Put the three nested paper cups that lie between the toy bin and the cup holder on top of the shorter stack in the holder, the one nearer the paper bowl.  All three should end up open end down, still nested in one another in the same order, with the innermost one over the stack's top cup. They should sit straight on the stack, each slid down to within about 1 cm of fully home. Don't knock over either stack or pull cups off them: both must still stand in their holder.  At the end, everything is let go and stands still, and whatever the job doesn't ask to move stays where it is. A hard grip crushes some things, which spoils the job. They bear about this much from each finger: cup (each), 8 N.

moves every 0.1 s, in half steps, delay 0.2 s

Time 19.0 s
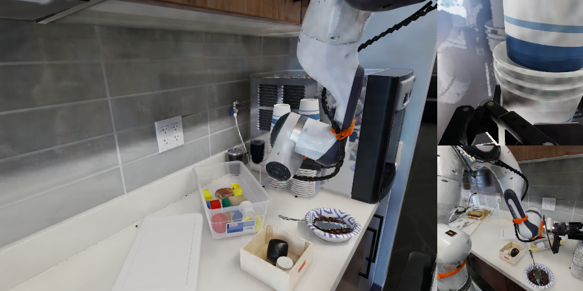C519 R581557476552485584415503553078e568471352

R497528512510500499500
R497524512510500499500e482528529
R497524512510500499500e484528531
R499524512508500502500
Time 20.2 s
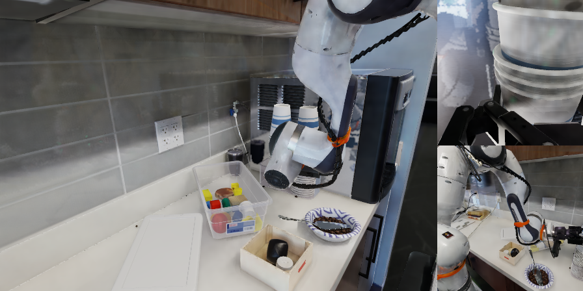C519 R581563477553485584416503553078e567474357

R498510506
R498506504
hold
hold
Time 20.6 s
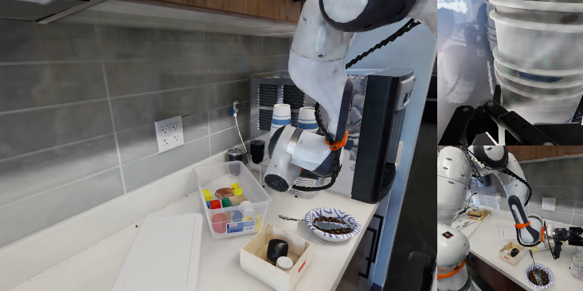C519 R582564477553482583416501554078e565477359

R500494498
R500494498
R502494498
R502494496
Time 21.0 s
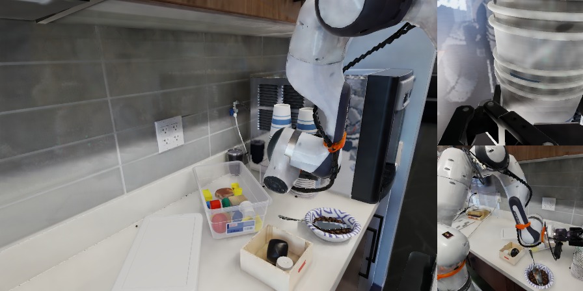C519 R581565478553481583416501554078e564478359

R502496496
R502496496
R502496496
R502496496
R502496496
R502498496
R502500496
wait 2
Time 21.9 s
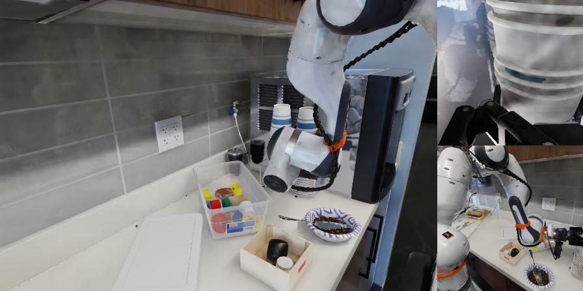C519 R581564478553481583416500554078e564477359

hold
hold
hold
R498500502500498500508
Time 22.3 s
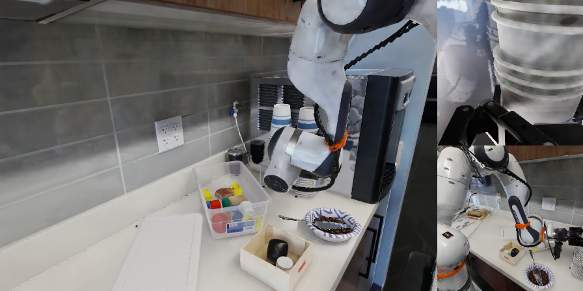C519 R582564477553482583416500554078e564477359

R498500502500498500508
R498500502500498500506
hold
hold
hold
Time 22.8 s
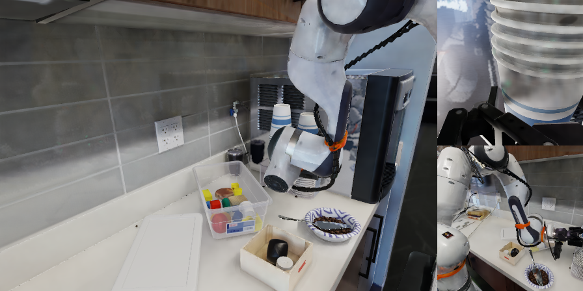C519 R582564477553482583416500554086e564477359

hold
hold
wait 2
R491500488
R485498475
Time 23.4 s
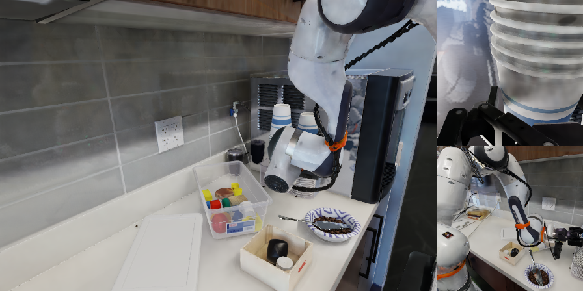C519 R581564478552482583415501553086e564477359

R469494452
R460490432
R466488432
R470488431502506500500e513478479
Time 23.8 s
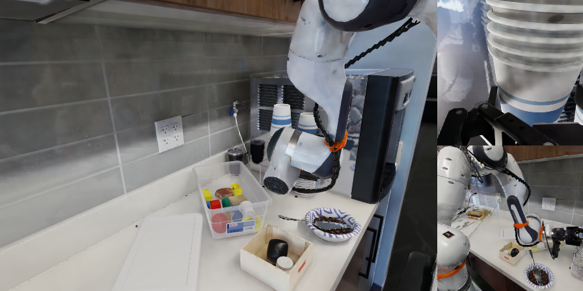C519 R578564475550482584414501551086e564476357

R479488439502508500500e515482485
R485488447500508500500
R492488454500508500500
R498488462500510498500
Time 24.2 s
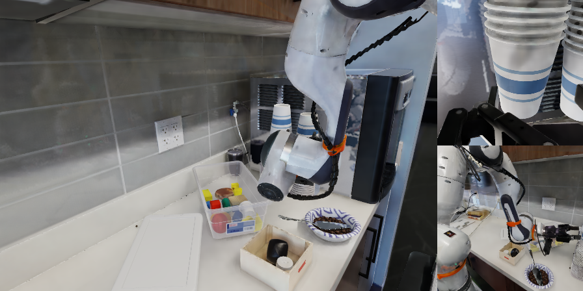C519 R572563466549482585413500550086e564474353

R502490470500510498500
R503492474500508498500
R501492476500508498500
R499492474500508498500
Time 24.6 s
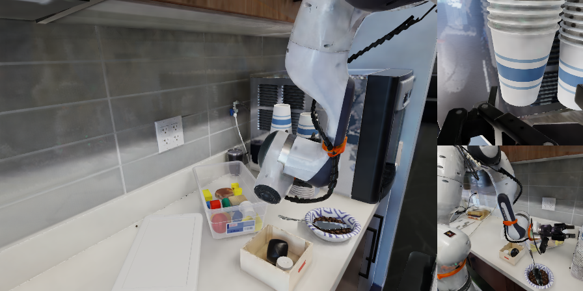C519 R570563462550483585414500550086e565472352

R497492472502508498500
R497492472502508498500
R499492476502508498500e508498504
R501494480500508498500e508498504
